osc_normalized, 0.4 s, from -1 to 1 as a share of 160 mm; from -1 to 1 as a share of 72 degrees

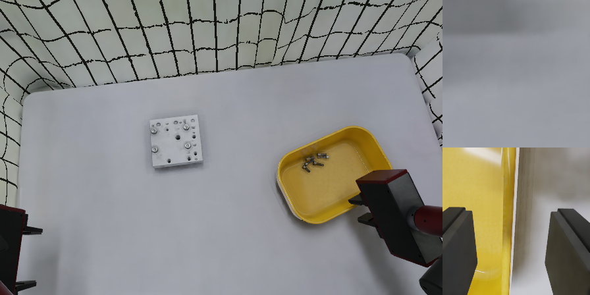R 428 -199 90, 21 10 -97, -90 -38 -23, 32. L 378 433 132, 0 0 -100, 100 -2 0, 78. Camera 376 111 720, 30 -5 -95, -7 -100 3

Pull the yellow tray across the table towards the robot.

[0.013, -0.010, 0.003, -0.019, 0.034, -0.029, 0.20, 0.000, 0.000, 0.000, 0.000, 0.000, 0.000, -0.99]
